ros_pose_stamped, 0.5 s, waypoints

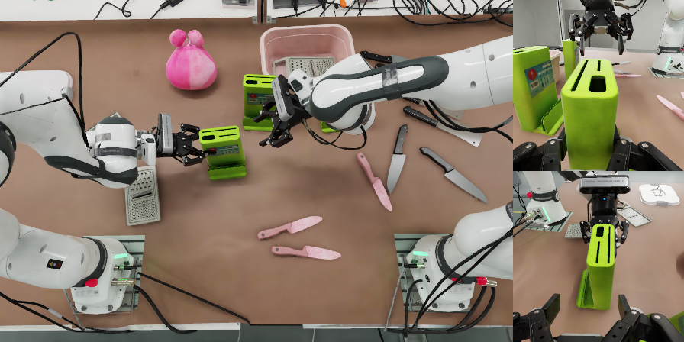R 356 26 208, -16 73 -67, 98 18 -4, 75. L 347 179 136, 14 -93 -34, -99 -15 0, 49. Camera -45 29 1035, 32 1 -95, -1 -100 -1
right_pose: {position: {x: 0.3564, y: 0.0260, z: 0.2077}, orientation: {x: -0.590, y: -0.696, z: -0.247, w: 0.325}}
right_gripper: {position: 0.0752}
left_pose: {position: {x: 0.3474, y: 0.1785, z: 0.1357}, orientation: {x: 0.622, y: -0.533, z: 0.435, w: 0.373}}
left_gripper: {position: 0.0488}

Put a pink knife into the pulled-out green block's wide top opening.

right_pose: {position: {x: 0.2738, y: -0.0015, z: 0.1777}, orientation: {x: -0.614, y: -0.755, z: -0.119, w: 0.198}}
right_gripper: {position: 0.0439}
left_pose: {position: {x: 0.3478, y: 0.1789, z: 0.1356}, orientation: {x: 0.622, y: -0.533, z: 0.435, w: 0.373}}
left_gripper: {position: 0.0090}
